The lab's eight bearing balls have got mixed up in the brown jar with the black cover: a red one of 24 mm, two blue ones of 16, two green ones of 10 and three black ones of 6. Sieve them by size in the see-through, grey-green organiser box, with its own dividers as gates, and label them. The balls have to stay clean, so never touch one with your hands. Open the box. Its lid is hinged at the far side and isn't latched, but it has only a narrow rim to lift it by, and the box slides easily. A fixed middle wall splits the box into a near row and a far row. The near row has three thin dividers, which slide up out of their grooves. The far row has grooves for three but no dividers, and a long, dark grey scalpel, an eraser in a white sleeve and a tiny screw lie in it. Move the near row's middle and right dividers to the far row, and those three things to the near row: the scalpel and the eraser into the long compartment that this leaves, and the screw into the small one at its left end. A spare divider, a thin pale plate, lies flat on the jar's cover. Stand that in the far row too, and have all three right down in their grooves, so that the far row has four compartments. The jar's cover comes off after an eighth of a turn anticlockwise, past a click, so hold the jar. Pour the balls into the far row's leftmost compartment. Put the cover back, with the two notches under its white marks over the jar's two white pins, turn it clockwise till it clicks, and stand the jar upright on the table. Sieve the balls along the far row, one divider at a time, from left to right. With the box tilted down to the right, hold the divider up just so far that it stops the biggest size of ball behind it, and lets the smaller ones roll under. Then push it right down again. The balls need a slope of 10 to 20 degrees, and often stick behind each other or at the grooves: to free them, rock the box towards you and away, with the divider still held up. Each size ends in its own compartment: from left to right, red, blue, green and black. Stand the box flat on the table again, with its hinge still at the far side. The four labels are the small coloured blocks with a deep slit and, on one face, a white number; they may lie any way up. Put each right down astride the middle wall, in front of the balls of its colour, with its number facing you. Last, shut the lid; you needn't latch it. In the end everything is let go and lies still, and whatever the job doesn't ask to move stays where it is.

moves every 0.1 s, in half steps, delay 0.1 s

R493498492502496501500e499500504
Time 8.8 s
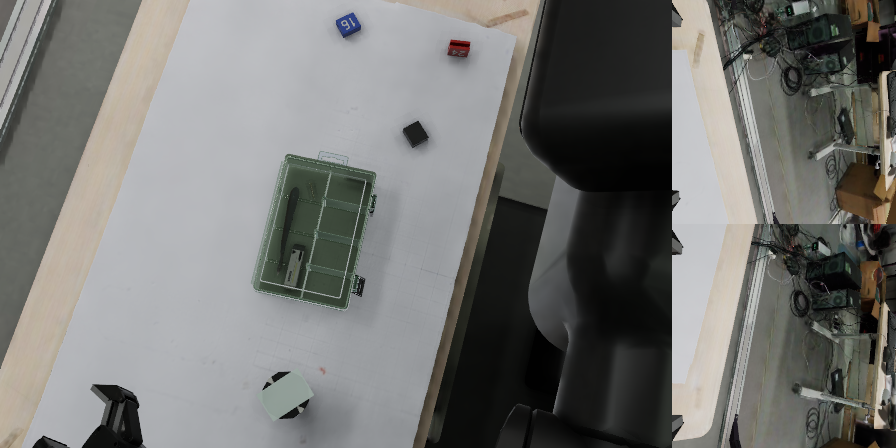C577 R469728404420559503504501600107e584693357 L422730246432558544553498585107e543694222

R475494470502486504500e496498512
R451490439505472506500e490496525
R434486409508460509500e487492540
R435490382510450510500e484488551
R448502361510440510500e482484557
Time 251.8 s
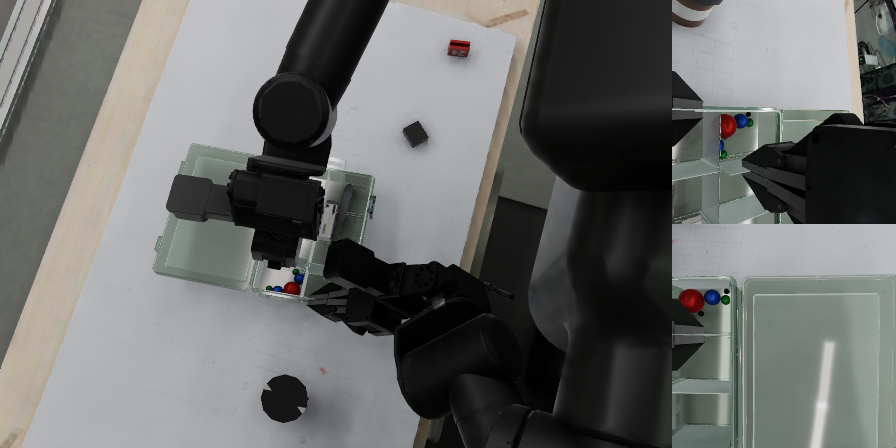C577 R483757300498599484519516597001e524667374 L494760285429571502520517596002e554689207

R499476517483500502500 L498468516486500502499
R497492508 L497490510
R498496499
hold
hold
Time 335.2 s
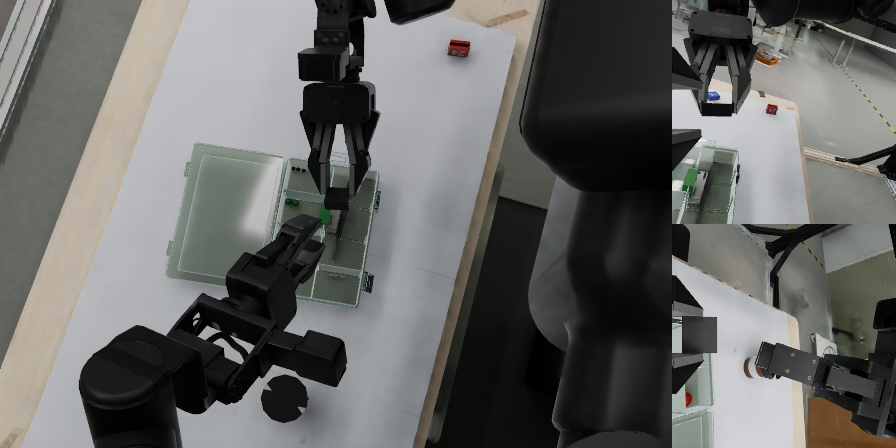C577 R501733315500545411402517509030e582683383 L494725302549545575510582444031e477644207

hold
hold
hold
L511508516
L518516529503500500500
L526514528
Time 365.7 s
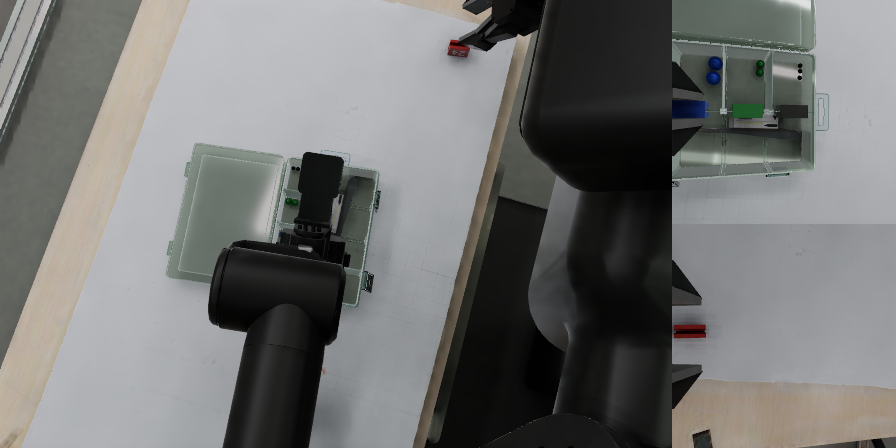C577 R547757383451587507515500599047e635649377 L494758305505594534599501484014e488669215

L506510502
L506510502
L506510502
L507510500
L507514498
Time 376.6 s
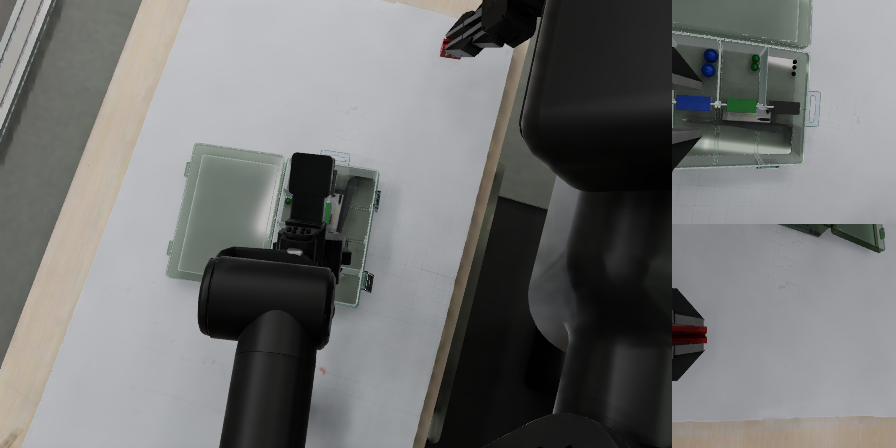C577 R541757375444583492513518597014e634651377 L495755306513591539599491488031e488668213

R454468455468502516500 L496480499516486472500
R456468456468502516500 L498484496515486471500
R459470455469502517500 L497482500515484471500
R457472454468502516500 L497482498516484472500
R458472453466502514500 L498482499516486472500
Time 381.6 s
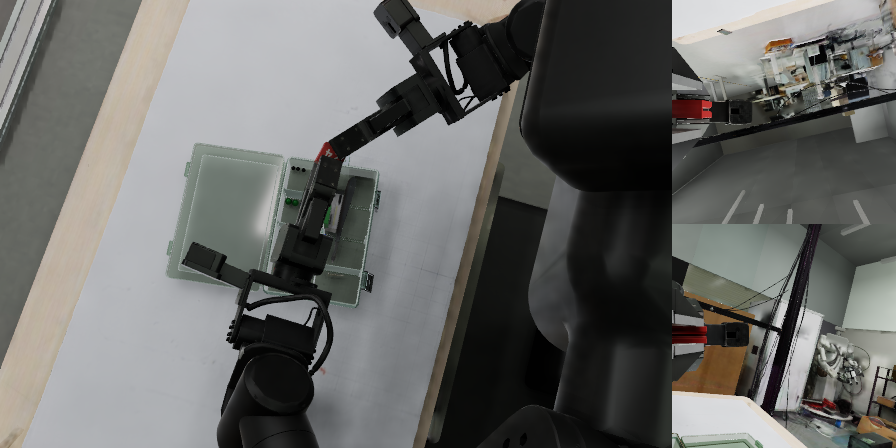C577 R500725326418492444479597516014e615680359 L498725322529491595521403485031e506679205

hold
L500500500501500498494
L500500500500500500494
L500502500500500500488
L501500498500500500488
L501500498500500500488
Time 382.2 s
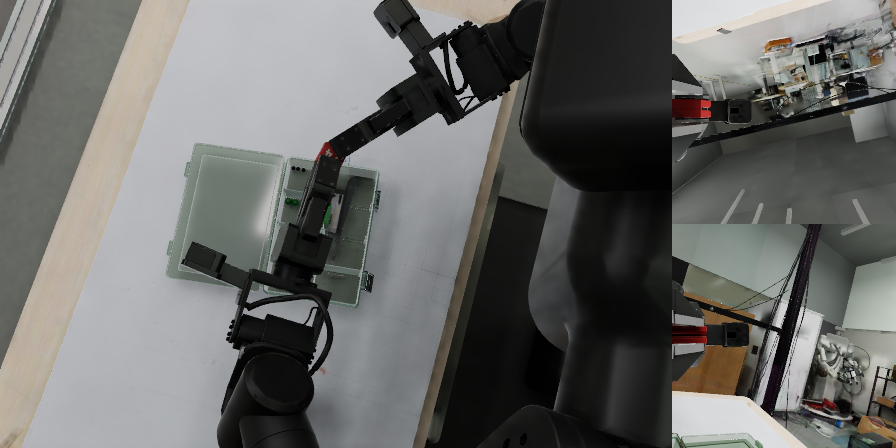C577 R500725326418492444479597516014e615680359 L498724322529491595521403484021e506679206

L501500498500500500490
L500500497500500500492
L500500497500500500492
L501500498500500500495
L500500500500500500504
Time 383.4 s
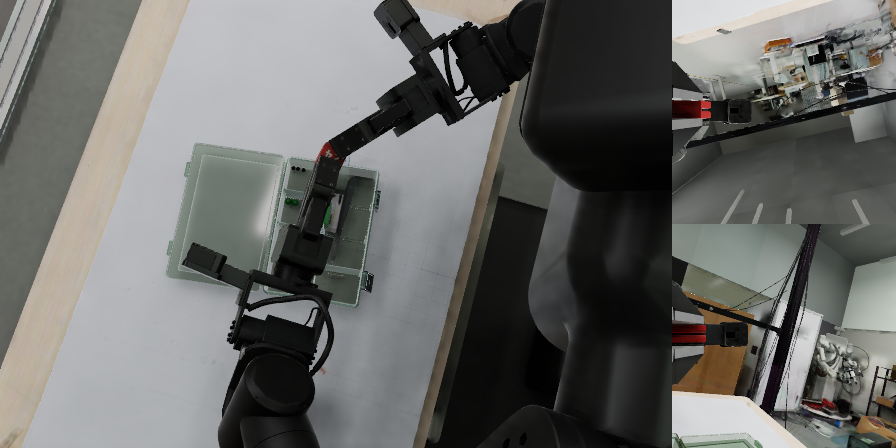C577 R499725326418491444479597516023e615680359 L498724322529491595521403485014e506679205

hold
hold
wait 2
R520498523
R540498546
R551502555
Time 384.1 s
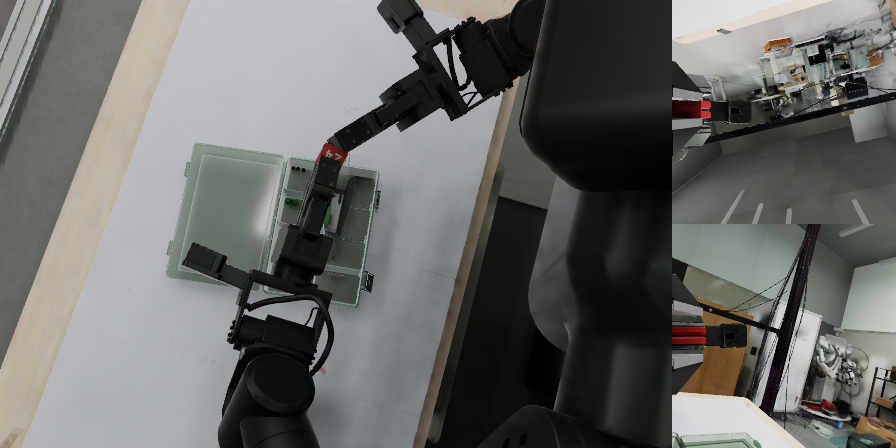C577 R502724329418491444479597515031e616679361 L498724322529491595521403485014e506679205

R532502530
R514500538503496502500 L497508485494506508500
R507494556508492506500 L494516472488510516500
R502496560511492506500 L489514471491508515500
R489502534515486509500 L497514478487510520500
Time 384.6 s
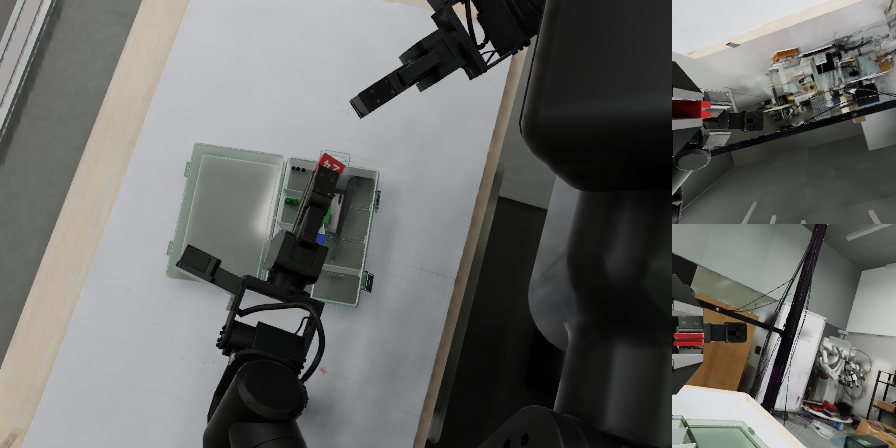C577 R508724341420491441476595518031e617675369 L497726319533498594527404488014e504677204

R477510520522480514500 L502520481480514525500
R466510514524478518500 L497518480481516528500
R464510508524478518500 L497518480481518528500
R464510505524478518500 L497520480481516528500
R464510505524478518500 L498520483481516531500
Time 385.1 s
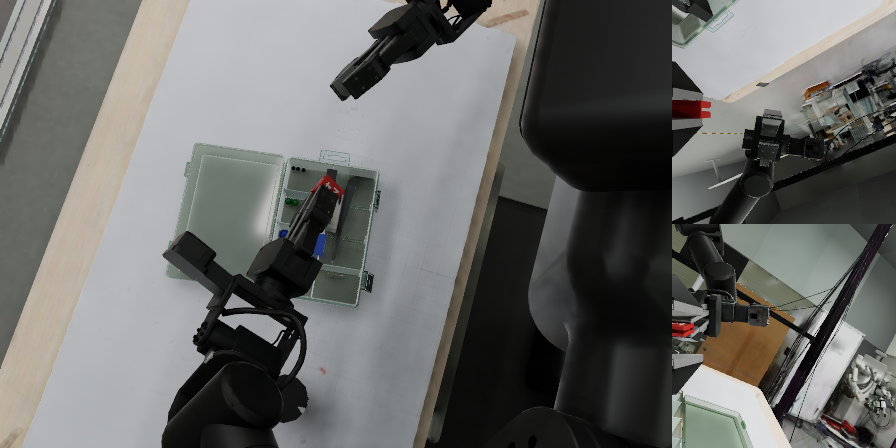C577 R502727346433495426459586531031e607678377 L497732314543522587548412499014e499672201

R462512506524478518500 L499520482480516530500
R464512505524478518500 L499518482481516528500
R464510505525478517500 L497518480481516528500
R465510506525478517500 L497520480481516528500
R464510508525478520500 L497518480481518528500
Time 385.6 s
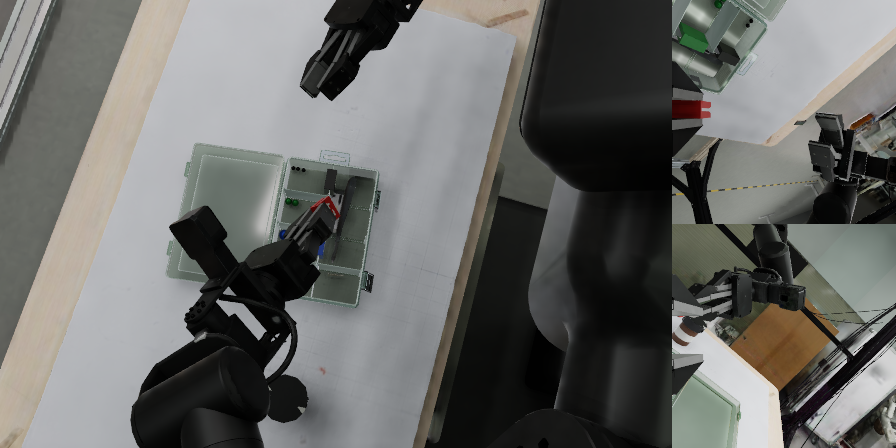C577 R493730347450505414439569539031e592681383 L496738309545550574570429505014e494667201

R464512505524478518500 L500520480481518528500
R464510505524478518500 L499518482482516529500
R464510505524476518500 L501518483481516528500
R465510503524476518500 L501518483481518528500
R463510502524478518500 L501518486481518528500
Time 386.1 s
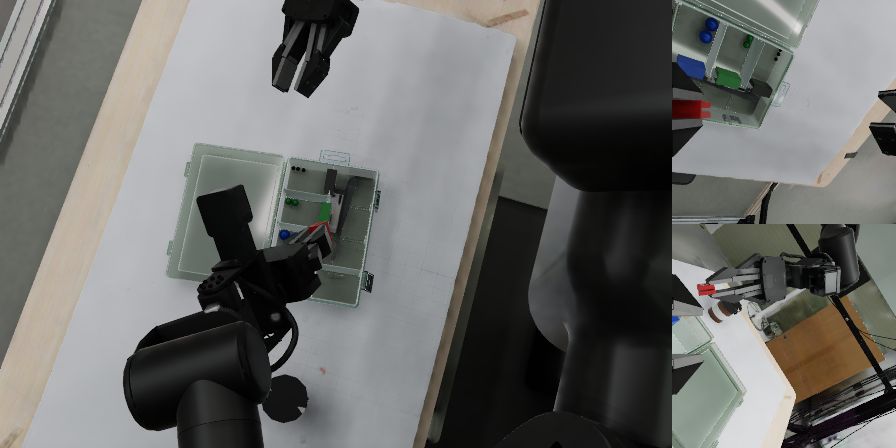C577 R485734349467519408421548538031e577681386 L495744304538573556587451504014e490664203

R463512502523478515500 L501522483481516528500
R464512505523478515500 L501522483481518528500
R464510505524478518500 L502524481481518528500
R465510503524476518500 L502526484484518528500
R465510503524476518500 L502530481482516527500
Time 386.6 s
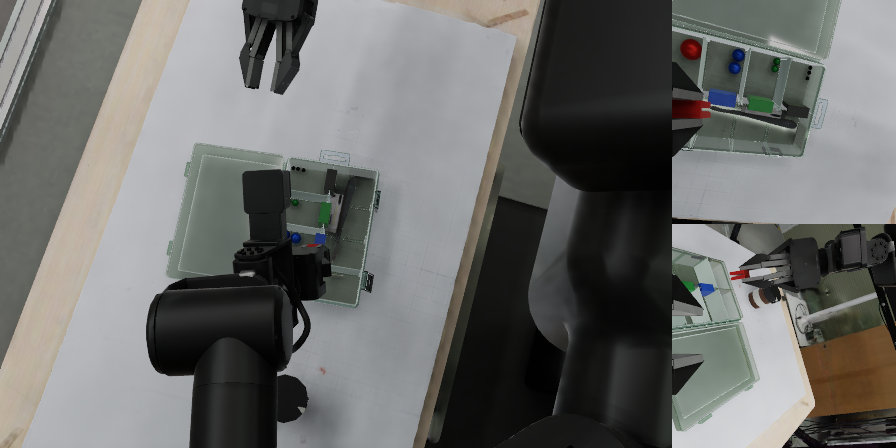C577 R476738351482537409408527529031e562680386 L493750298523590536597477496014e487663208

R462510504524478518500 L502530481479516527500
R477506500513488510500 L505516491488512516500
R483504499511488506500 L505514494492510514500
R484510501515484509500 L497520485488510519500
R477504500514486511500 L506520489489510514500
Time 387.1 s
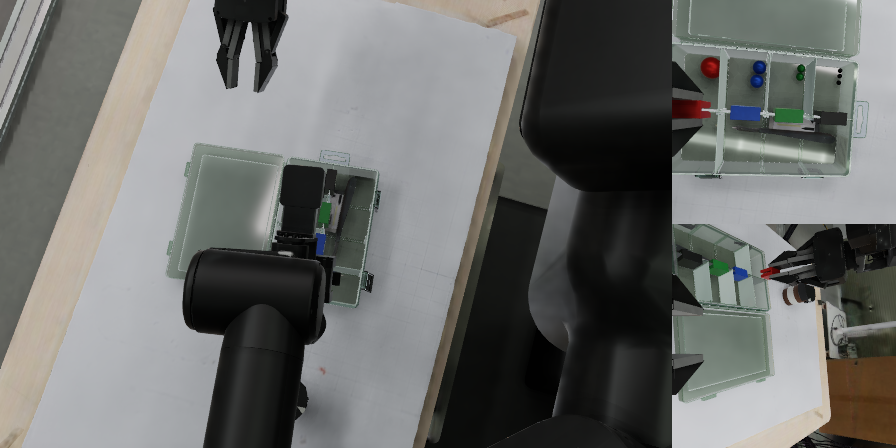C577 R469741353490551414402511518031e551678385 L492756294507597521599496488014e485665214

R487504500508492506500 L505512494494506508500
R490504497506494505500 L505506496
R490506497509492505500 L505504496
R487504497508490506500 L504502498e492492504
R486504499510490507500 L504502498e492490504
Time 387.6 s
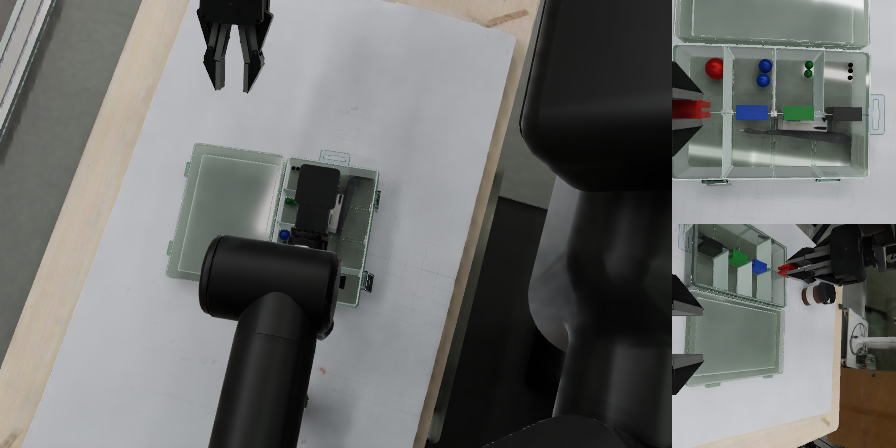C577 R466742353493558419401504511031e545676383 L492758293503598517599500484014e485666217

R487506500511490506500
R491504498505494504500
R497502498
hold
hold
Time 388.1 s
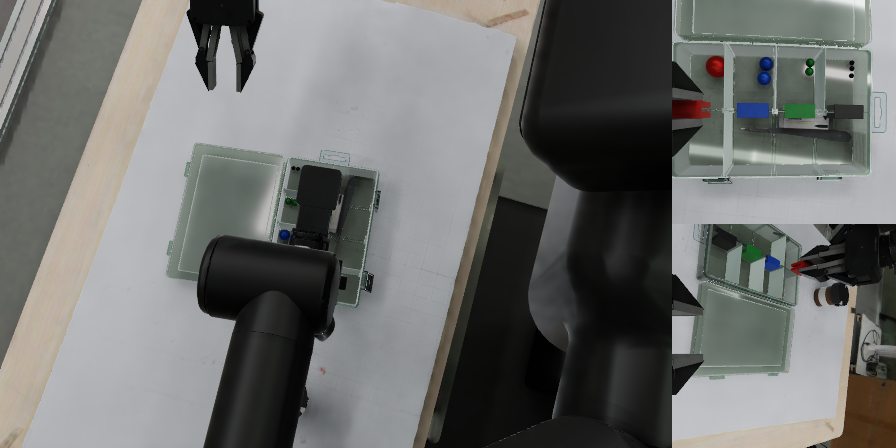C577 R464743354495562421400500506031e540674382 L492758293502598517599500484014e484665217

R501500496
hold
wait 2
L500506500
L502510501
L503508500
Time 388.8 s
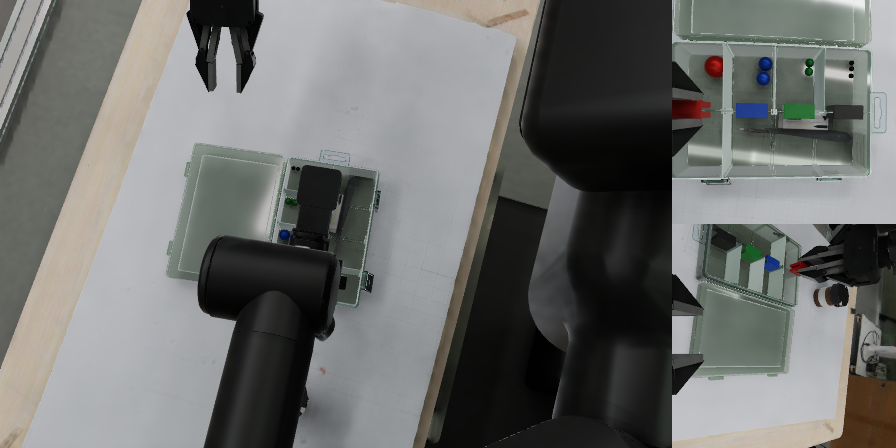C577 R464743354495562421400500506031e540674382 L492759293502598517599501484014e484665217

L503504500
L503506500
L503508500
L504508498
L504508498
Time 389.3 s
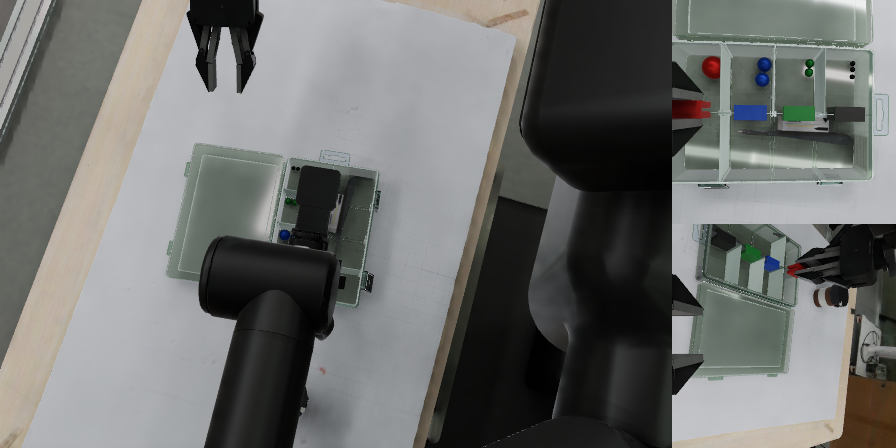C577 R464743353496562421400500506031e540674382 L492760294502598517599501484014e484666218

L504510498
L504510498
L505508496
L505508496
L506508495
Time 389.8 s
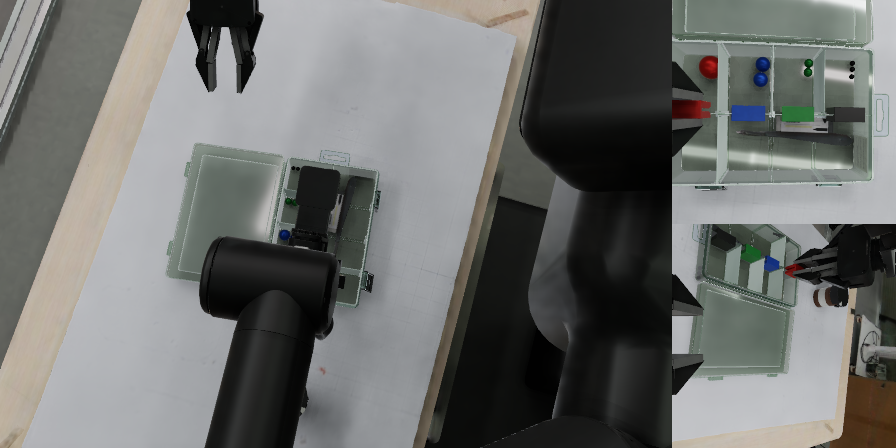C577 R464743353496562421400500506031e540674382 L492761294502598518599501484014e484666218

L506506495
L505506494
L505508494
L505508494
L505506494
L505506494
L505506494
L505506494
L505506494
L505506494
L506500495
L508492493
L506492495
L501496498
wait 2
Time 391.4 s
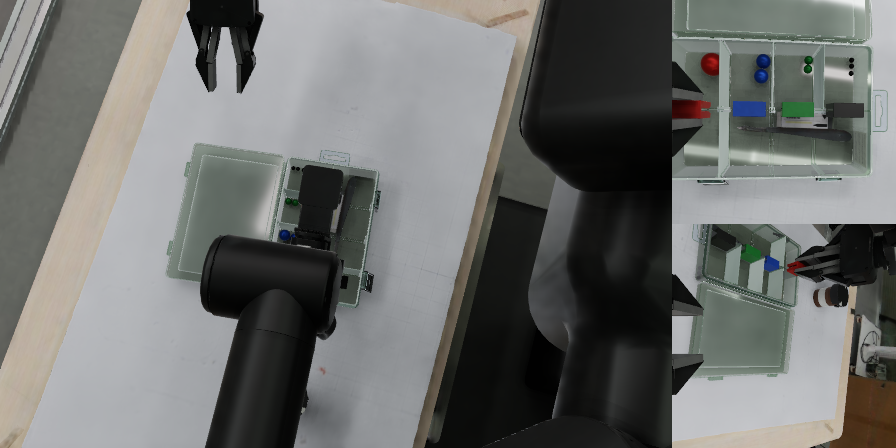C577 R464743353496562421400500506031e540674382 L493760294502598517599500484014e485666218

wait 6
L500504500
L500506500
L500508500
L503508500
L503508500
L502508501
L502506501
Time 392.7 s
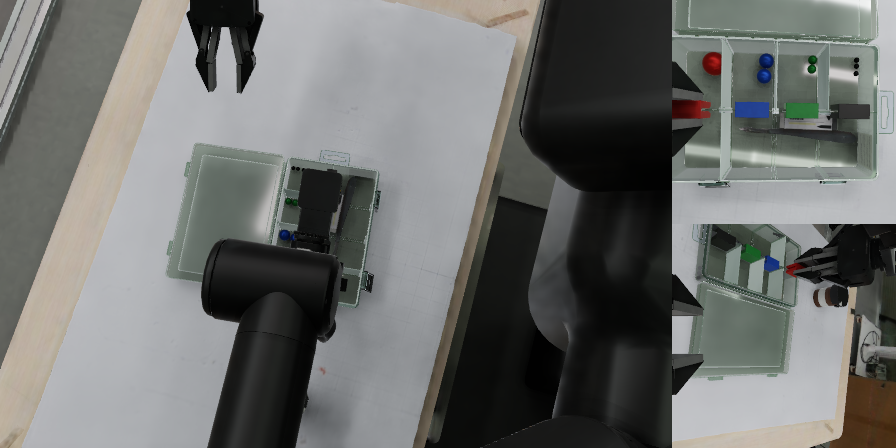C577 R464743353496562421400500506031e540674382 L493761293502598517599501484014e485666218

L503502502
hold
hold
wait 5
L500510500
L500516500
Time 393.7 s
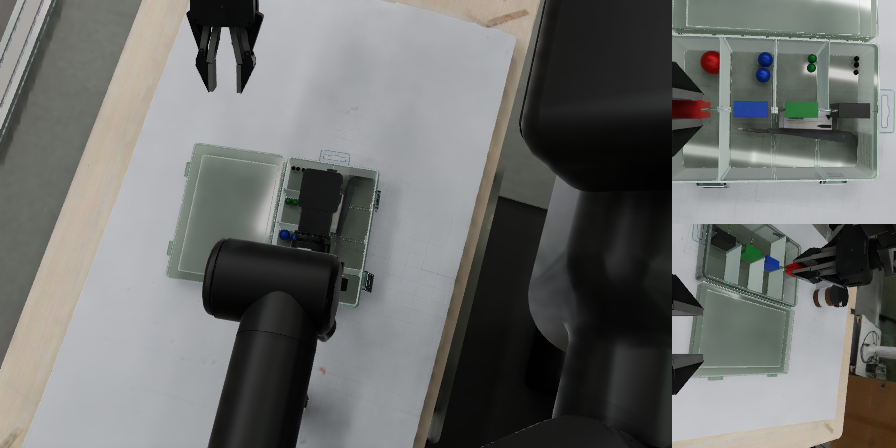C577 R464743353496562421400500506031e540674382 L493762293502598517599500484014e485666218

L501514498
L500512500
L500514500
L501512498
L501512498
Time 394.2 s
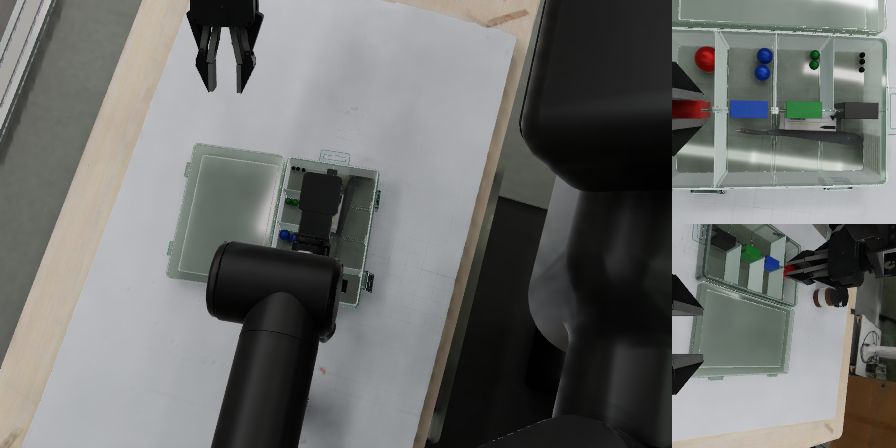C577 R464743353496562421400500506031e540674382 L493765293502598517599500484014e485667219

L500512500
L500506500
hold
L500504497
L500504497
L500504497
L500504497
L500504497
L500504497
L500504497
L500504497
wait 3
L500504497500502500514
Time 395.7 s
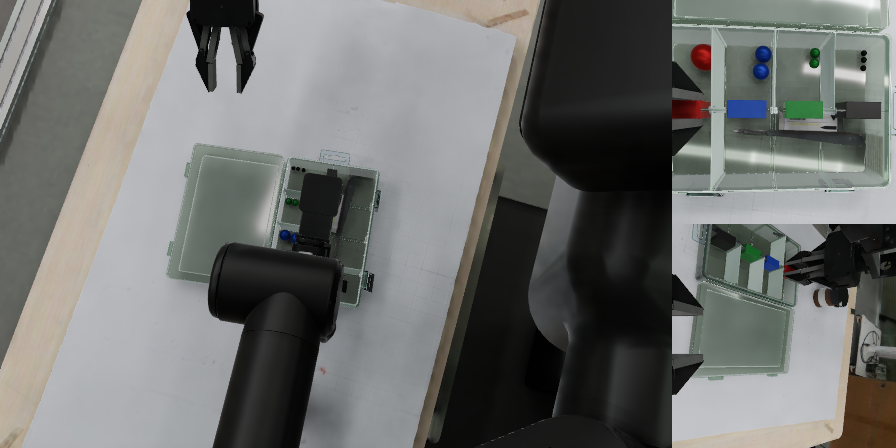C577 R464743353496562421400500506031e540674382 L493767294503598518599500484014e486668219

L500504497500502500510
L498500499499500502506
L494498501
L496496502
L497498500
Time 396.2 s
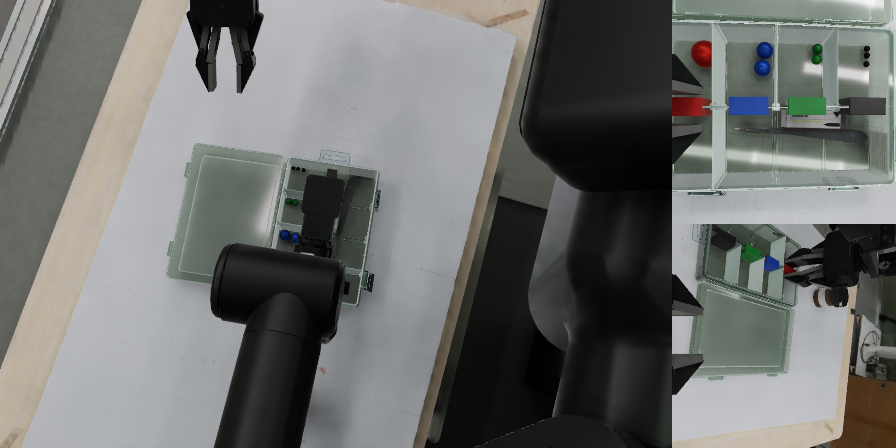C577 R464743353496562421400500506031e540674382 L493767293502598517599500483023e486668219

L496478502
R503500500 L496458502
L482448504500488500500
R503504502 L473448502498478499500
R502504504 L469470504497470498500
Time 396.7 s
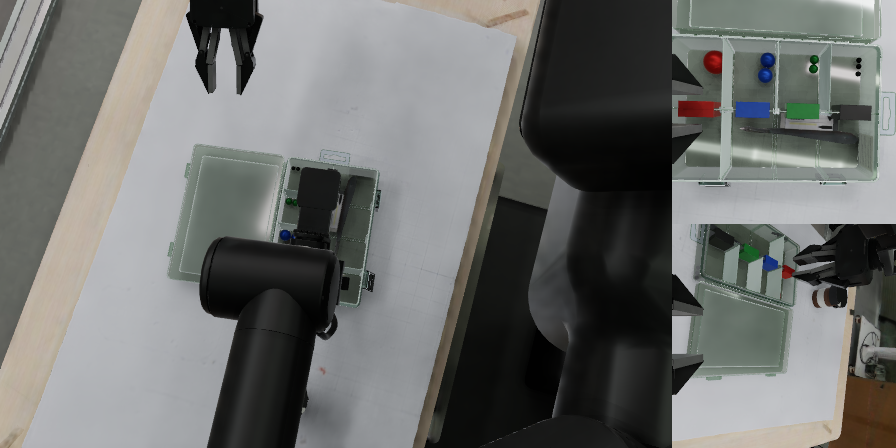C577 R464743353496561421400500505031e540675382 L492760293503599516599499489023e485667218

R502502504 L466490504495464496500
L468500503494462495500e507512513
L468500503495464496500e500506513
L462498504494464498500
L465498503495464496500
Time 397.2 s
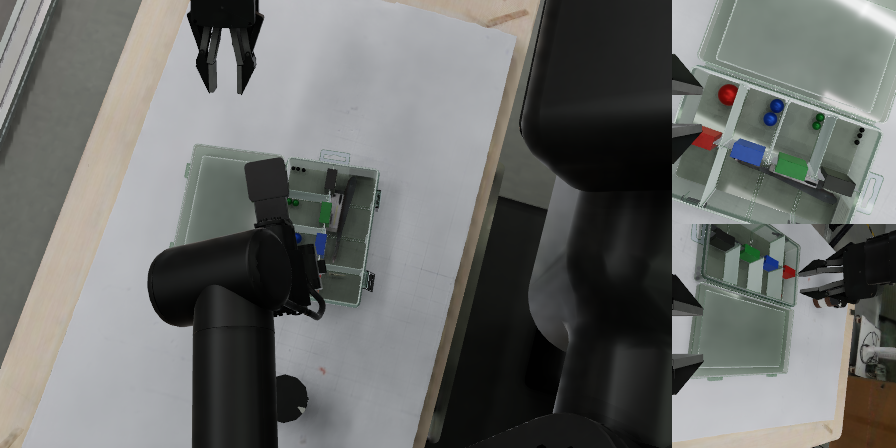C577 R464743353496561421400500505031e540675382 L485758293502599511598496520023e487670220

L469500504496464495500
L467502500494462495500e496498512
L469502501494462495500e490492513
L461500498494466498500
L464498500494466498500
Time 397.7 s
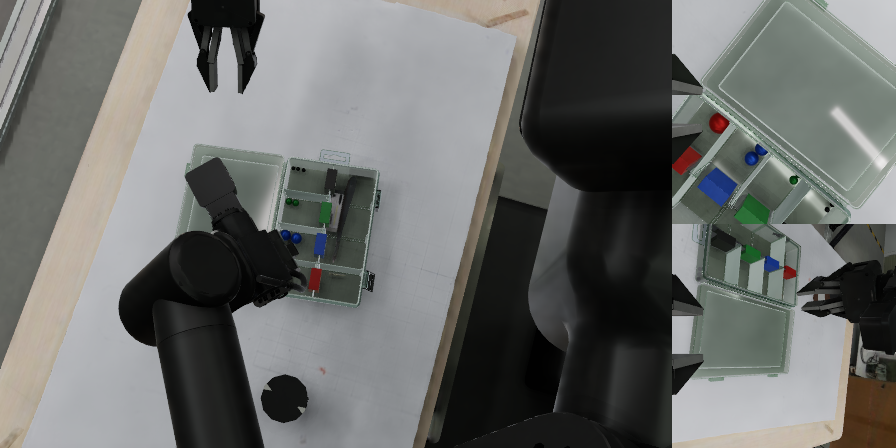C577 R464743353496562421400500506031e540675382 L478758294503600507585494552023e488672223

L466498502492464497500
L469500504494464495500
L468502503495464496500
L469502501495464496500
L470500500494464495500
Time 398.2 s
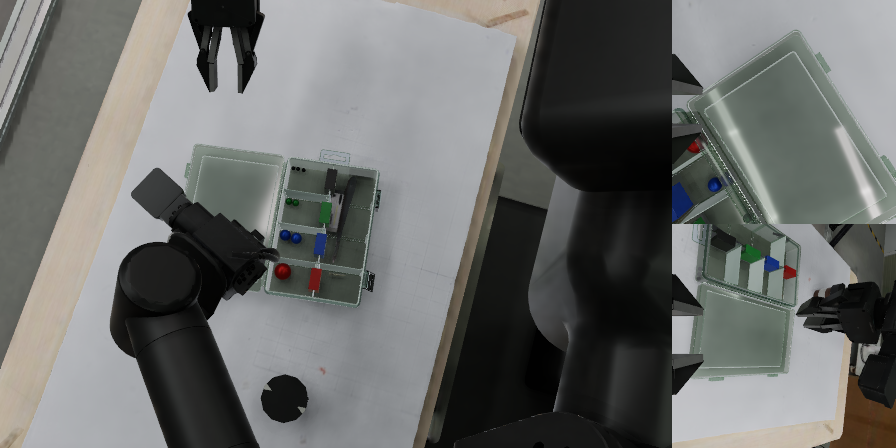C577 R464743353496562421400500506031e540675382 L470758294505600502564495577023e489673226

L469500501494464495500
L469500501495462496500
L482500501497478498500
L484500501497482498500
L480498503497478498500
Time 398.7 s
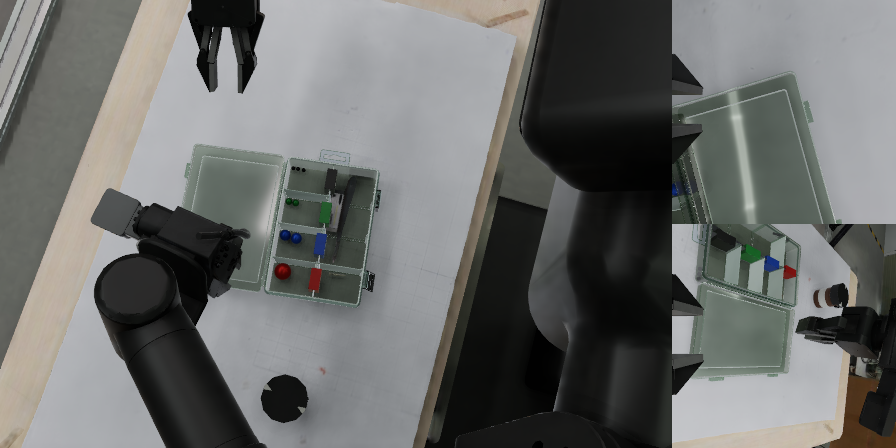C577 R464743353496562421400500506031e540675382 L464758294508600499540497592023e489674229

L480498500497478498500
L490500500498488499500
L489500501498490499500
L486498502498484499500e492492501
L482498501498482499500e490490500
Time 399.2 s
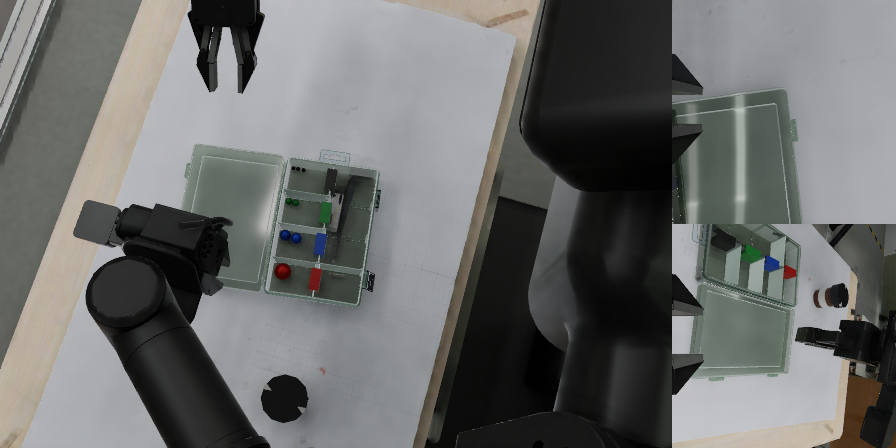C577 R464743353496562421400500506031e540675382 L461758295511599499526499597023e490674231

L480498497496484499500
L487498497497490500500
L493496502
L494496501
L496498499
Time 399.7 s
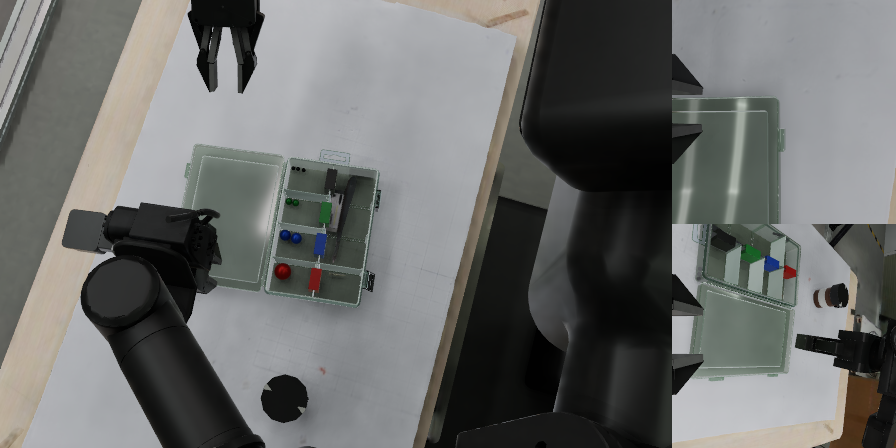C577 R464743353496562421400500506031e540675382 L458758295511599498517500599023e489674231

L496498499
L496498499
L496498499
L496498499
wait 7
R500500500500500500469 L500516493500498500500
R500500500500500500469 L501530486
R500500500500500500481 L505530484
L507528490
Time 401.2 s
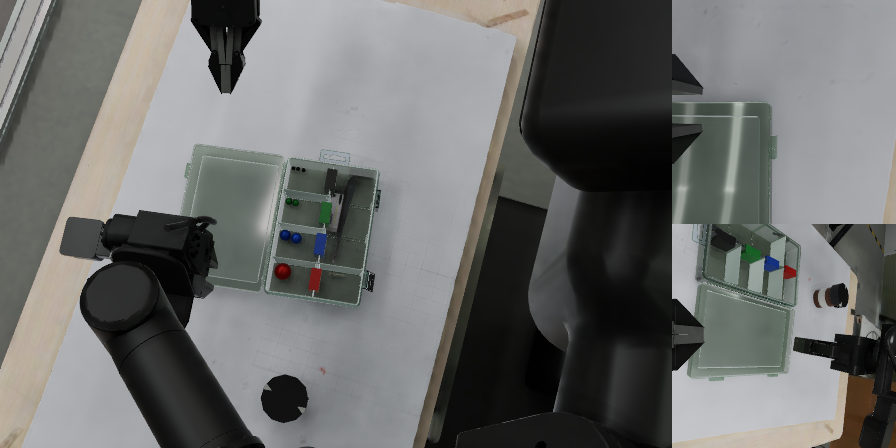C577 R464743353496562421400500506000e540675382 L457761293511599499516500599023e489674231

L506526495
L508522499
L507514500
L506512502
L506516502
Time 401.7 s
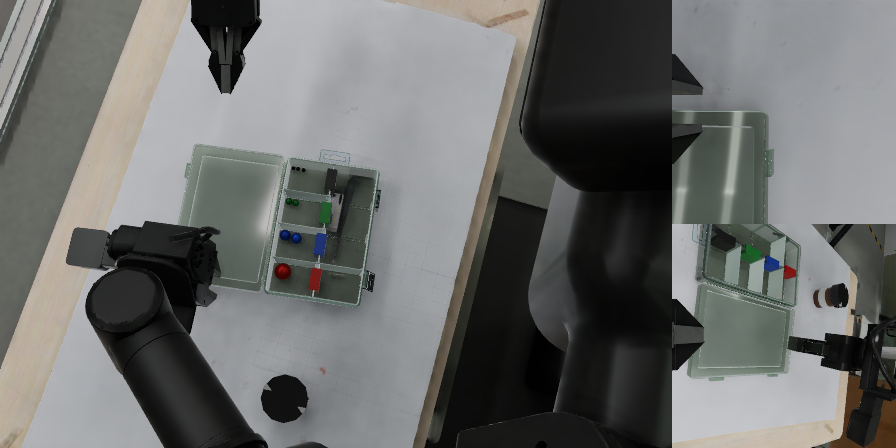C577 R464743353496562421400500506000e540675382 L457766292511599498516500599023e489674232

L506516502
L505514504
L505508504
L505502504
L503502502
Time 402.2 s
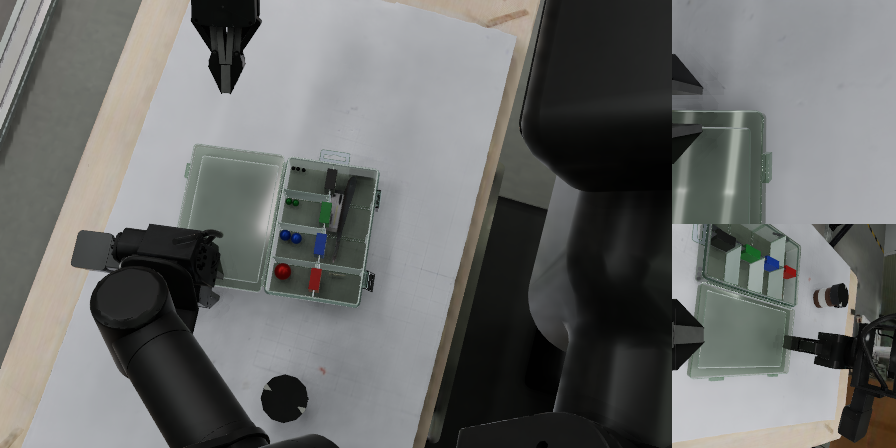C577 R464743353496562421400500506000e540675382 L458769292511599498516500599023e489674234

L503502502
L503500502
L504500505
L504500505
L504500505
L503500502
L503500502
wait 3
L503500502498500499476
L503500502500498500476
L500500500500498500488
hold
